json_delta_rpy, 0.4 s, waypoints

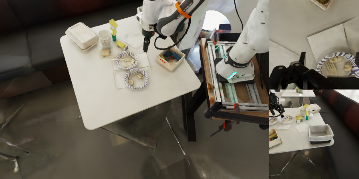R 508 -100 135, 2 -3 -100, 14 99 -3, 88. Camera 544 643 975, 2 -46 -89, -100 -6 0

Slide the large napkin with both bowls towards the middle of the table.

{"arm": {"position": {"x": -12.3, "y": 5.8, "z": 4.9}, "rotation": {"roll": 1.7, "pitch": 1.1, "yaw": 0.6}}}
